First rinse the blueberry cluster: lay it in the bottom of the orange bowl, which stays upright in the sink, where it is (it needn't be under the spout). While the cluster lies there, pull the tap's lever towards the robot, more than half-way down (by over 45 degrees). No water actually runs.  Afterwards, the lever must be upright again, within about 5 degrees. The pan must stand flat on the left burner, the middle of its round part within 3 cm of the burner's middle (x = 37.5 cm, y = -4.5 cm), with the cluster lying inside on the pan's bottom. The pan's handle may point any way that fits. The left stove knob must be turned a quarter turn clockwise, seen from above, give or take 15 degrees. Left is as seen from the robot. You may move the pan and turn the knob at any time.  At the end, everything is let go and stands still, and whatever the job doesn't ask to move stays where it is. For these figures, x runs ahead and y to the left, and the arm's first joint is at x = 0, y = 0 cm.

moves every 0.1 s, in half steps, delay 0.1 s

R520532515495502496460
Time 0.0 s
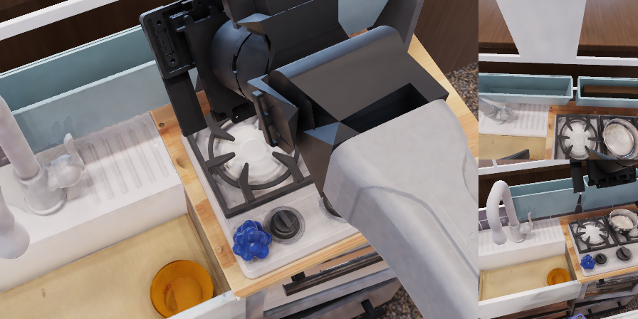C562 R499626337465564569590501544073

R542564530493502493460
R561602544487504487468
R570638547479502483490
R567650546476498482509
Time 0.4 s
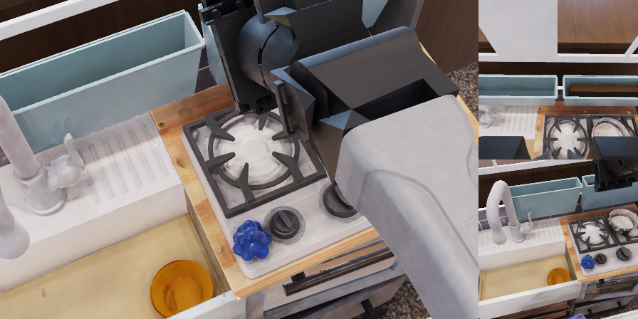C562 R508635343472567569592498539030

R566644547480496485500
R561630548486494486500
R558622547488494486500
R545598538491494489500
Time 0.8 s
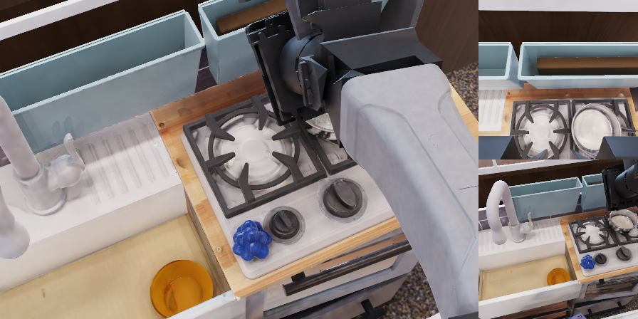C562 R521657352480577561593494537027

R532576527493494493500
R515548512495494496500
R504532502496494498500
R499526496496494501500
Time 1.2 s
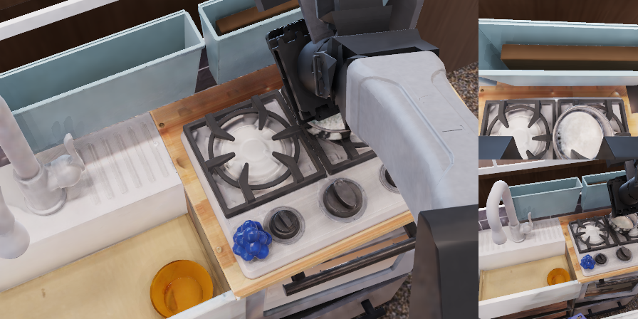C562 R524662355482577560592492538027

R499526491493496500500
R499528488493496500500
R501528487491498501500
R501526487493498500500
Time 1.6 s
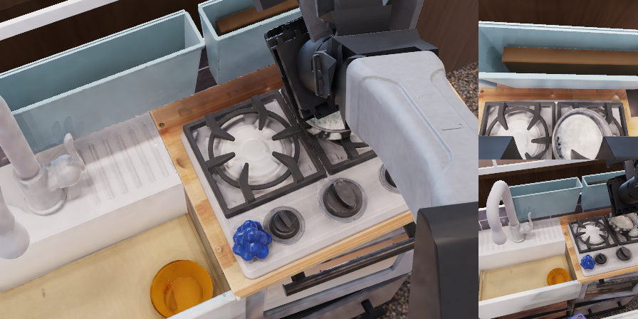C562 R524663355481577560592492539027

R501520487493498500500
R500512493
R501504497
hold
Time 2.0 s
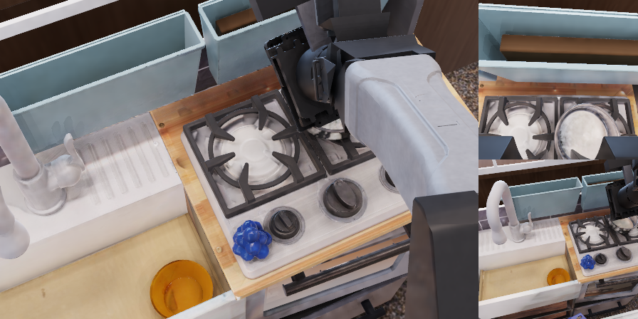C562 R524665354480579558591493541027

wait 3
R495520511
R488538522
R486552529
R485554532
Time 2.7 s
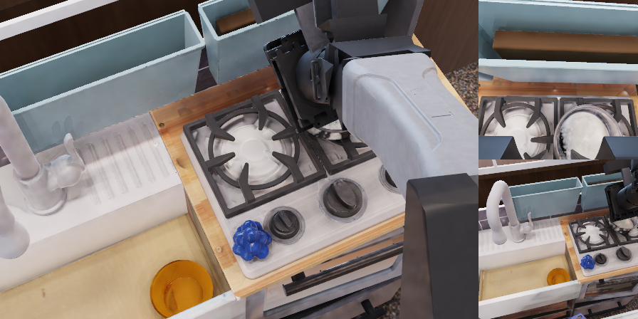C562 R524671356480581556591494541027

R486534526
R488516525508502502500
R489500519510502501500
R492494517507504500500
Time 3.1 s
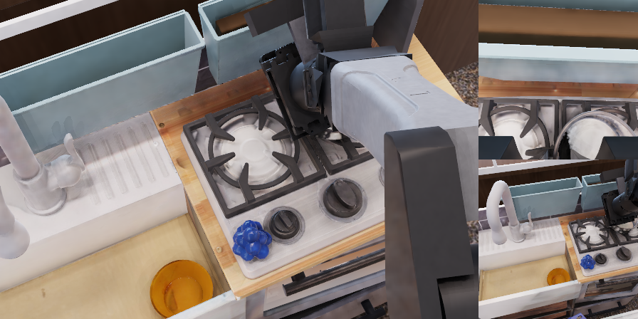C562 R523676358480580556591494541027

R493496512506504501500
R496498508
R496498508
R496498505
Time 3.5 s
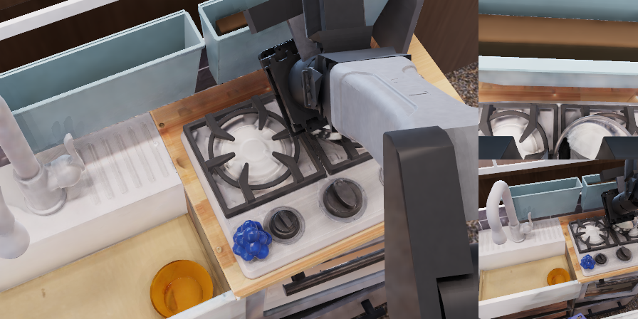C562 R523676359480579557591494541027

R495500503
hold
R500502500499500498473
R502502499499500498473
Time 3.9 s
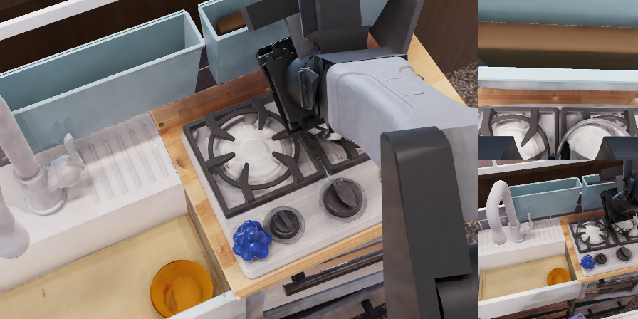C562 R522675359480579558591494540014

R502500499499500498486
R502500499500500500495
R500500500500500500495
R500500500500500500495
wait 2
R491484494
R479466487
R457460476
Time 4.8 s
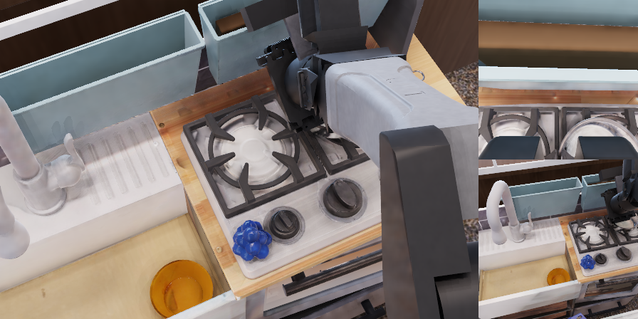C562 R521676359481579558592493539005

R438454465
R420458460
R413466457
R422484456504506502495
